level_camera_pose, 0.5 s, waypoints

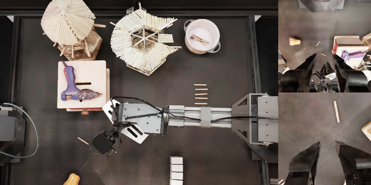R -30 814 29, -2 100 -7, -74 4 68, 25. L -320 625 11, 26 97 1, -3 -1 100, 32. Camera 871, 1 99 16, 100 -1 0
R493703257498600493426504568025 L420656253526597501497499600032

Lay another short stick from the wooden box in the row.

R482705252501600499407502537026
